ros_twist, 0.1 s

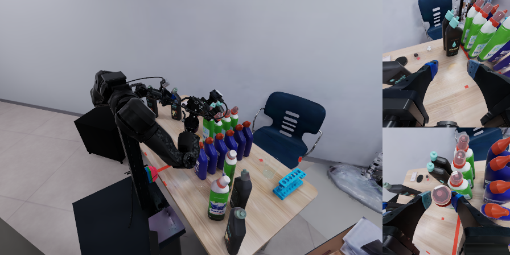R 393 -36 294, 73 41 -54, 19 -89 -41, 32. L 327 193 263, 84 -33 -42, -36 -93 1, 51. Camera -120 -639 784, 44 66 -60, 83 -55 0

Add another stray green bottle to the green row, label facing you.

right_twist: {linear: {x: -0.004, y: 0.016, z: -0.092}, angular: {x: 0.02, y: 0.07, z: -0.15}}
right_gripper: {position: 0.000}
left_twist: {linear: {x: 0.000, y: 0.000, z: 0.000}, angular: {x: 0.00, y: 0.00, z: 0.00}}
left_gripper: {position: 0.052}
